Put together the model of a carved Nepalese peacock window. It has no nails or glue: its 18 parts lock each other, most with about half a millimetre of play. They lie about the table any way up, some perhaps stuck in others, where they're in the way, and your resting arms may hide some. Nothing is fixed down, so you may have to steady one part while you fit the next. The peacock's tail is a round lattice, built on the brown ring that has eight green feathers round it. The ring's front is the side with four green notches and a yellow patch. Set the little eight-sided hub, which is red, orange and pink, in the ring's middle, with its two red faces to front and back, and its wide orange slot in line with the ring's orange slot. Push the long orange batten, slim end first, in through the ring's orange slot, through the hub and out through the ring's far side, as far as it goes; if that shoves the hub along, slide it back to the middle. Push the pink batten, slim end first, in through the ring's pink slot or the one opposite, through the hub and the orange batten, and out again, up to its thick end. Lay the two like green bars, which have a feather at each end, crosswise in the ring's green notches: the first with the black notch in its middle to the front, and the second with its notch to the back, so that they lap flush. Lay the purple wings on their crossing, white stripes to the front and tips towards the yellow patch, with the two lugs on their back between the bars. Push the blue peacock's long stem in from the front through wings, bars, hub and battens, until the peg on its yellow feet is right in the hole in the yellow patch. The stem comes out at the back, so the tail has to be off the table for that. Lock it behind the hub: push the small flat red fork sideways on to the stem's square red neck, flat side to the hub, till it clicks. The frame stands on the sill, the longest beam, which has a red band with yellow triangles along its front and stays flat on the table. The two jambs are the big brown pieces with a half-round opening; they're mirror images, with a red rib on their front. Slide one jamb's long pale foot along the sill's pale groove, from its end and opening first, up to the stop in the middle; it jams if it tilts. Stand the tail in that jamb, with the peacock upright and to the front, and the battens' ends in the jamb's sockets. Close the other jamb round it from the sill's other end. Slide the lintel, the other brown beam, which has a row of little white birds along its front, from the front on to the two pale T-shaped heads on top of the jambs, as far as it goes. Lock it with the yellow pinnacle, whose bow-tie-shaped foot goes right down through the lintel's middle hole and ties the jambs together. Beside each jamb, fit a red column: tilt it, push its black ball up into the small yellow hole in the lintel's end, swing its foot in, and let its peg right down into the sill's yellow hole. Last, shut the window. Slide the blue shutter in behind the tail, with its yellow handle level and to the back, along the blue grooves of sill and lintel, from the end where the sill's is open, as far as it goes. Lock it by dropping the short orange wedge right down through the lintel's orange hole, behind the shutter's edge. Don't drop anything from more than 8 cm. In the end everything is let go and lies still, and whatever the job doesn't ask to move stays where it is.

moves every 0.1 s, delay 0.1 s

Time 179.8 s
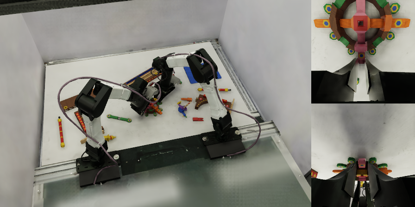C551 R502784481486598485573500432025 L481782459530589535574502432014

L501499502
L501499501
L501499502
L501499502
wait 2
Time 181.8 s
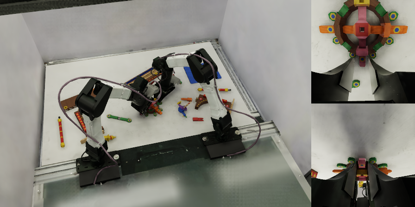C551 R502784481486598484573500432025 L482781461531587538574503432031

L497503495
L497502496
L498502498
hold
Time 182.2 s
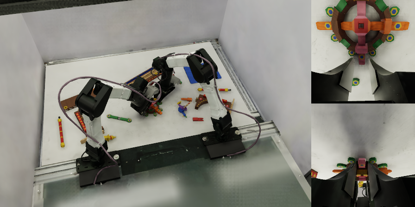C551 R502784481486598484573500432025 L482782460530588536574503432031

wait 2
R502496503 L498491497
R505491506 L496481495
R506477508501499501500 L491467491498496499500
R506464510502498502500 L488454491498491498500
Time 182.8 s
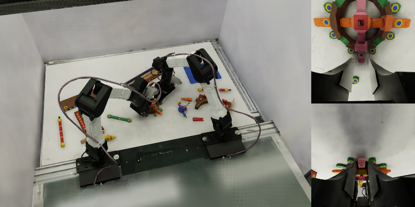C551 R503783480487598483573498432025 L480782458529590534574502432031

R509444519510493503525 L482454491494478495509
R512428527518487505525 L477462490488466493509
R521419534528479503519 L470478488483455493507
R529418538535473500500 L469488486479449493500
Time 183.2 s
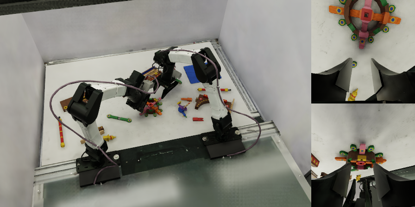C551 R505770483484598487577504437049 L477770455527590534585495447040

R538423540539470495500 L473491487480447493500
R543428541541469490500 L476490490481446493500
R547430540542471486500 L478489494484445493500
R550429540542472484500 L479490495484444494500
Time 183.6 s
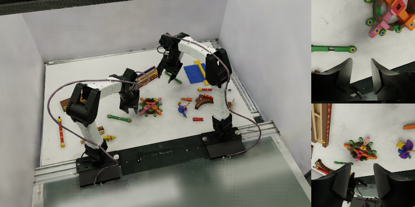C551 R513747490483597515591522464049 L469769451517595525599484495040

R551428536540475482500 L479492496485444495500
R552426534539478480500 L479493497485444496500
R547432530535483481500 L478496499486443498500
R543440525530487482500 L478499500486443499500
